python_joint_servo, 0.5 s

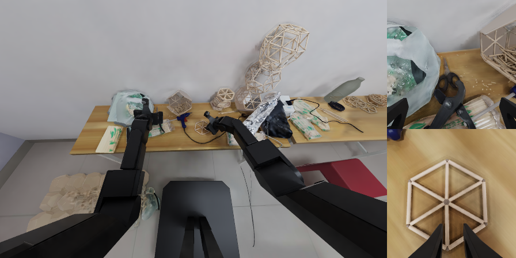R joints -23 9 23 -57 -6 36 38, 591 -72 33, 36 44 -82, 78 -62 1, 22. L joints 7 -8 0 86 1 -1 -34, 617 268 157, 85 7 -51, 1 -99 -13, 99. Torso joints 26. Base. Camera 217 24 659, 50 0 -87, 0 -100 0
right.servo_j([-0.402, 0.149, 0.404, -0.991, -0.104, 0.621, 0.661])
right.gripper.move(0.022)
left.servo_j([0.120, -0.147, 0.002, 1.506, 0.019, -0.013, -0.600])
left.gripper.move(0.099)
torso.move(0.026)
base.move(0.000, 0.000, 0.000)

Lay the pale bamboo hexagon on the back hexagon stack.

right.servo_j([-0.404, 0.133, 0.421, -0.964, -0.080, 0.609, 0.633])
